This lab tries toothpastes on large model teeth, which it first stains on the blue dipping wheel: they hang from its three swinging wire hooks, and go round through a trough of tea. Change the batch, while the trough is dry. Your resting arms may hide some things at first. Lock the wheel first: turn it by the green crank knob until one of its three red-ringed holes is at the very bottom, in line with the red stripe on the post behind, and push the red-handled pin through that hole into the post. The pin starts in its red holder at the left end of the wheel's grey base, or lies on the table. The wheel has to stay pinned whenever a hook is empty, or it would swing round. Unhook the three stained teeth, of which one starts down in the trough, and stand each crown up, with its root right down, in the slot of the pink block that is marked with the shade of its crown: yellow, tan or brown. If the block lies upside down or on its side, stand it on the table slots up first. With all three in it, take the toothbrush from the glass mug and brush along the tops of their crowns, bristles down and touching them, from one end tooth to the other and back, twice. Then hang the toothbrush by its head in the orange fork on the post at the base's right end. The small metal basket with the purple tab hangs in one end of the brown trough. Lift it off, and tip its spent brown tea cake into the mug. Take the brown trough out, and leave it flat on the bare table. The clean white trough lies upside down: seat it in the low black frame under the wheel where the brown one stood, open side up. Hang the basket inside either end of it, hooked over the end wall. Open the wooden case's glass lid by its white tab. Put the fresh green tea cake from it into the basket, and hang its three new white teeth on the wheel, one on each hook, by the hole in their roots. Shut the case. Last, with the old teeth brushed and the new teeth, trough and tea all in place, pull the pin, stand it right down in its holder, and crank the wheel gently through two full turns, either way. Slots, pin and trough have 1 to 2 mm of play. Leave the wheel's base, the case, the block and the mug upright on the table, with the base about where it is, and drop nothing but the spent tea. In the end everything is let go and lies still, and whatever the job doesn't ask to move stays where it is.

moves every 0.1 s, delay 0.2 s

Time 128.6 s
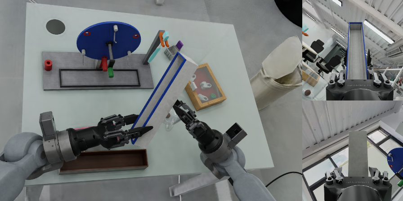C559 R567660336418452531494562578062e661666235 L558669324592473529506438422052e445654232

R522526547503510481482 L484514506505504514490
R521524553504510479493 L472523514507505522490
R521524553503510479500 L467529515509506527490
R521524552503510480500 L463530519510506529490
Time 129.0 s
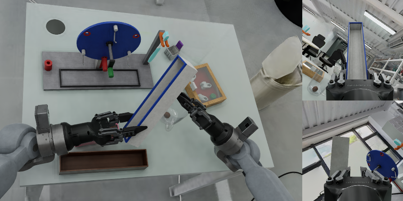C559 R575670349413469538515558580025e665663239 L555673325596485523511443418052e443650234

R520525551503510480500e499495522 L463530522510507529490
R520525552503510480500e497495523 L466530528509507529490
R521522553503510481500 L466530533509507529490
R520523552503509480500 L468530539510507529490
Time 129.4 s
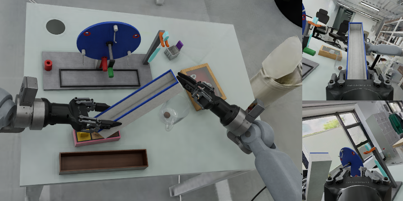C559 R583680370413494550541546578025e666659248 L541687332596523514522463410052e438639243

R520524551503509479500 L470529543509506529490e515487536
R520524551503510480500 L472527544509506527490e519489536
R520524551503510480500 L474525545509506525490
R517524549502509481500 L478520536507504520490
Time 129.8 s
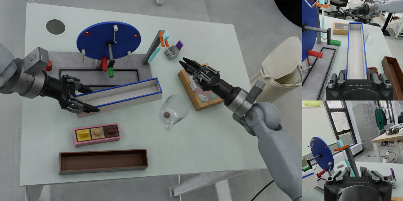C559 R591689390422515561563527573025e665656258 L528701346579560510523485404052e441632256

R518522548502509482500 L483515526504502515490
R514517538502507486500 L490509513502501508490
R510514528501505489500 L496503506
R506508515500503494500 L498502501
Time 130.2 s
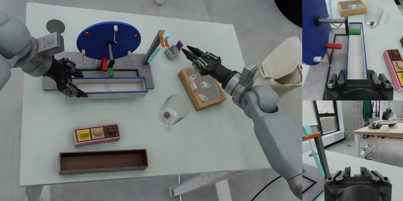C559 R599698410438533572577504564025e660654269 L520709359562578511519499402052e448628267

R503503505e495503502
R502502501e496504499
R502502500
R502502500
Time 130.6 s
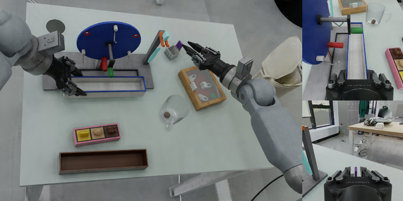C559 R600699414442536573578499562025e657653272 L520709359562578511519499402052e448627268

R502502500
R502501500
R502501500
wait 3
L499502510
L497504519
L496502517501499500490
L492502515
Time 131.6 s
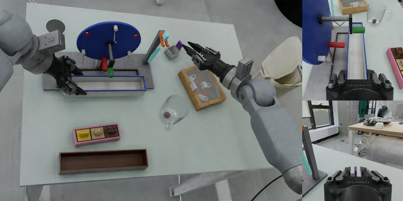C559 R600700414442536573578500562025e657654272 L520710361562578511518500402052e450627269

L494503513
L497502512
L497501509
L496501508
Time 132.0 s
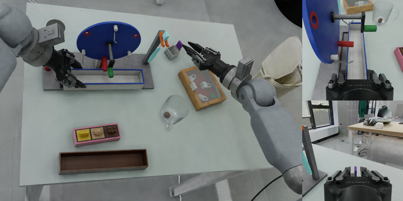C559 R600700414442536573578500562025e657654272 L519711368562578512519501402052e455627274

L497500508
L497500508
L497500508
L497501506
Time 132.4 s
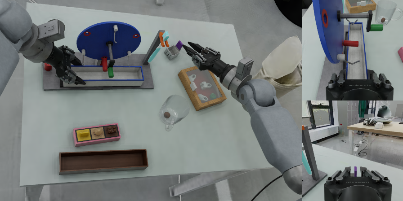C559 R600700414442536573578500562025e657654272 L518711370562578512519500402052e459627276

L497500503
L498500501
hold
hold
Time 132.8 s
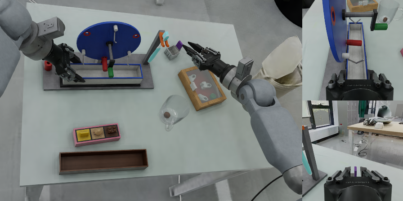C559 R600700414442536573578500562025e657654272 L517712372561578513520500402052e461627278

hold
L499501501
L499503501
L499504501
L499505500
L500505499
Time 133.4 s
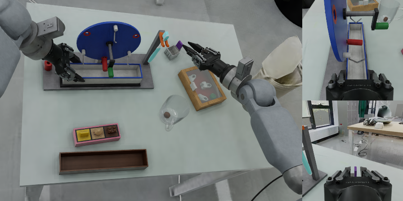C559 R600700414442536573578500562025e657654272 L517712372561578513519501402052e461627278

L500505499
L500505500
L499505500
L499504500
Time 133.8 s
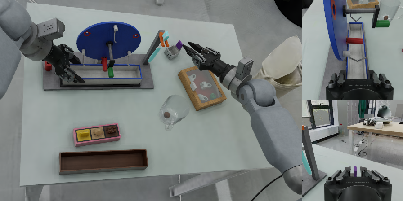C559 R600700414442536573578500562025e657654272 L517714372562578513519501402052e462627278

L500503500
L500500500
hold
hold
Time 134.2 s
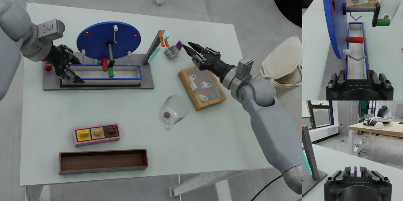C559 R600700414442536573578500562025e656654272 L517714372561578512519500402052e463628279

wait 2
R497506504 L500500500500500500522
R495512507500501501500 L500500500500500500522
R493513508 L500500500500500500517
R493512508 L500500500500500500505
R495510508
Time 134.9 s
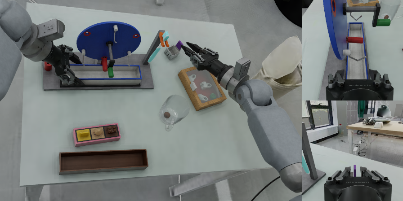C559 R600703415442535574579500561025e654654274 L517714372561578512519501402069e463628279

R494509507
R496506504 L496493499
R497501502 L494486498
R499498501 L493484499
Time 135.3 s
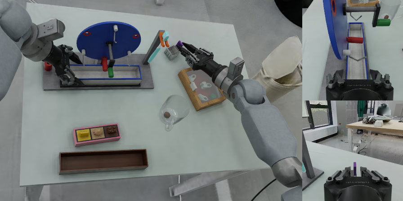C559 R598707418443536574579501561025e650655277 L517714372561578512519500402072e462627278

R499498501 L498488500
R499498501 L499490500
R499498501 L498491500
R498498501 L496491500
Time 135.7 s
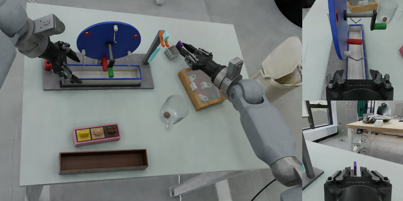C559 R598708418443536574579501561025e649655277 L515709372561578512519500402072e459625277

R498498501 L497491500
L498491500
L498491500
L499494500
